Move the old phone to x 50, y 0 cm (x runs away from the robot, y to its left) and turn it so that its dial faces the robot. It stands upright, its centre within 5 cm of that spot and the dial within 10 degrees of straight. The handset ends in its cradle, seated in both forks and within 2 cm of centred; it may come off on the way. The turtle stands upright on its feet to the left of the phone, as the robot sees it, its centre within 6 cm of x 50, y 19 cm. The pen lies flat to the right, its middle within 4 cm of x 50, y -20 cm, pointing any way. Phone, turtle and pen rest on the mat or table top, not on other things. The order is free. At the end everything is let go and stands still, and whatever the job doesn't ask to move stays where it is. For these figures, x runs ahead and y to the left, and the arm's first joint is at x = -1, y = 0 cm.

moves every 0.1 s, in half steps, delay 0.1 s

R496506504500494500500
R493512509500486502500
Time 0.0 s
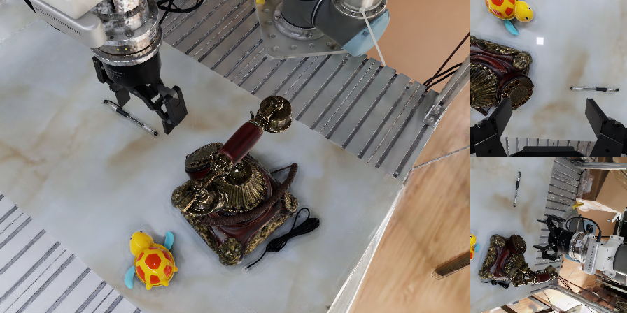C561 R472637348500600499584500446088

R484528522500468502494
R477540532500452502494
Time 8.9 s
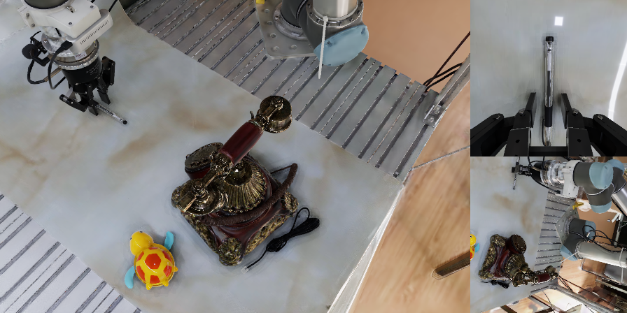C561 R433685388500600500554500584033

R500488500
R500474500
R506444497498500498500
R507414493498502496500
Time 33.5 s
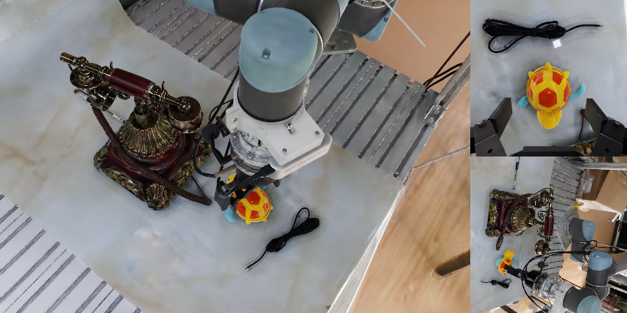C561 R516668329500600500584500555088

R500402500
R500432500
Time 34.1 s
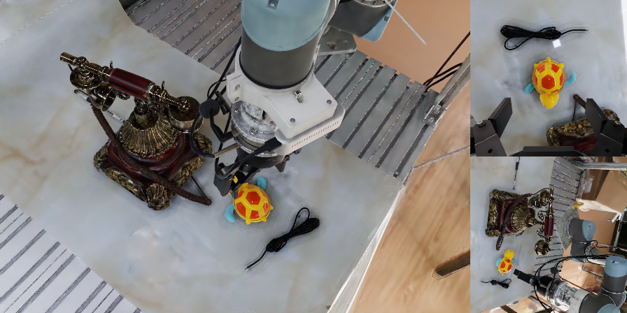C561 R516656329500600500584500555088

R500494500
R500496500
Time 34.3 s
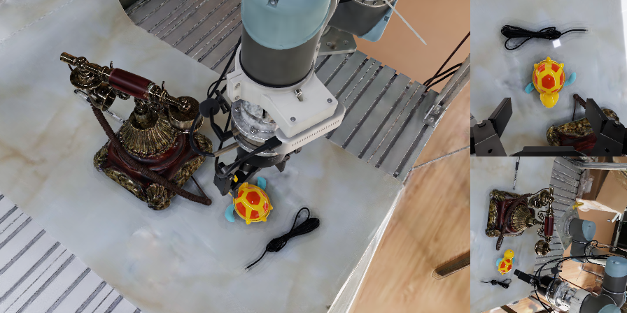C561 R516656329500600500584500555088

hold
hold
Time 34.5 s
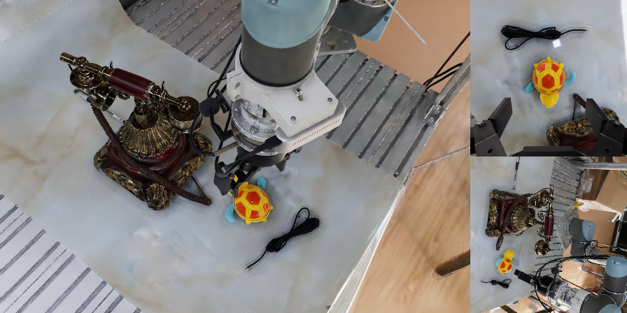C561 R516656329500600500584500555088

hold
hold
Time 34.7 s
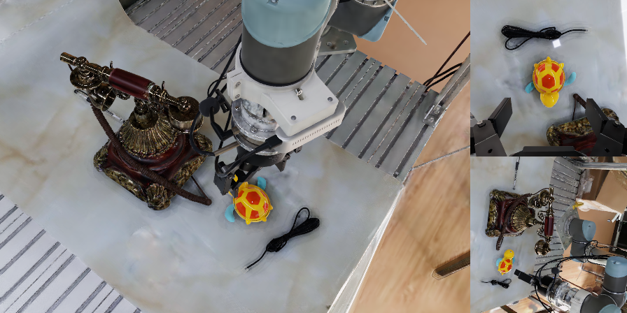C561 R516655329500600500584500555088

hold
hold
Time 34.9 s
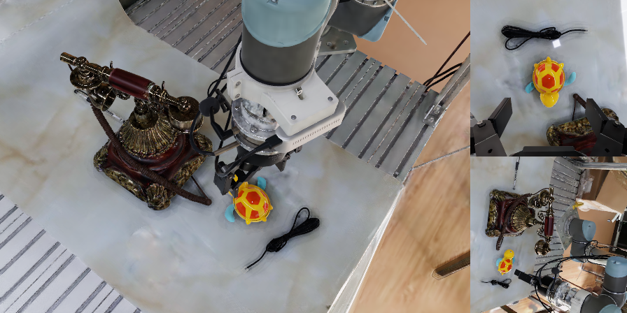C561 R516655329500600500584500555088

hold
hold
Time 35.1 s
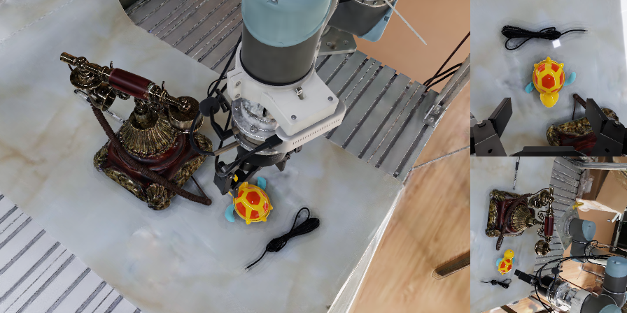C561 R516655329500600500584500555088

hold
hold
